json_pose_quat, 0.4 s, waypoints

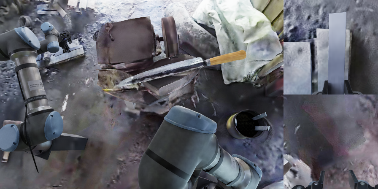R 220 -221 299, 10 5 -99, -99 4 -10, 42. L 660 758 74, -1 2 -100, -84 -54 0, 28. Camera 162 -217 1431, 21 21 -96, 30 -95 -14
{"right": {"position": [0.220, -0.221, 0.299], "rotation": [0.054, -0.693, 0.719, -0.016], "gripper": 0.042}, "left": {"position": [0.660, 0.758, 0.074], "rotation": [0.005, -0.877, 0.480, 0.007], "gripper": 0.028}}

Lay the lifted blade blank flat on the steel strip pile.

{"right": {"position": [0.307, -0.286, 0.292], "rotation": [0.058, -0.546, 0.833, -0.062]}, "left": {"gripper": 0.000}}
